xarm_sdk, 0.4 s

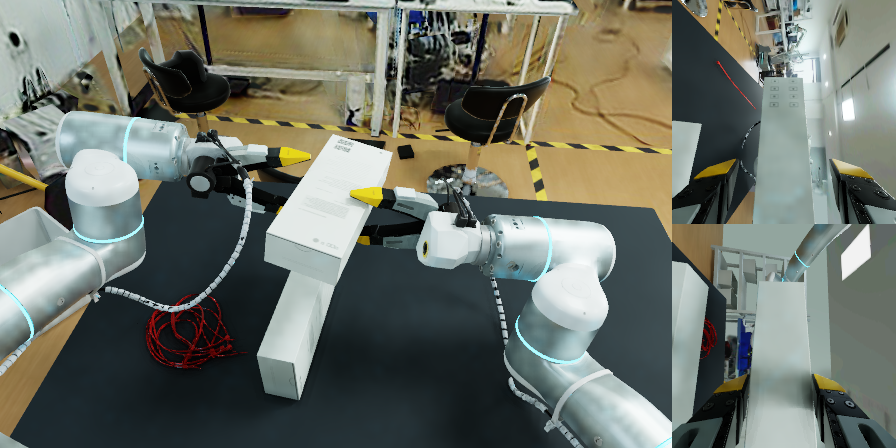R 765 84 262, -17 97 14, 0 -14 99, 73. L 816 169 273, 9 -99 -13, 1 -13 99, 99. Camera 164 22 792, 73 11 -67, 14 -99 0
right.set_servo_cartesian([765.3, 84.3, 261.9, 81.8, 1.1, -170.1])
right.set_gripper_position(443)
left.set_servo_cartesian([816.3, 169.3, 273.4, 97.4, 0.1, 5.5])
left.set_gripper_position(601)

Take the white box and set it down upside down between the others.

right.set_servo_cartesian([765.1, 77.7, 265.1, 81.7, 0.9, -170.2])
right.set_gripper_position(244)
left.set_servo_cartesian([818.5, 176.3, 280.0, 97.5, 0.1, 5.6])
left.set_gripper_position(607)
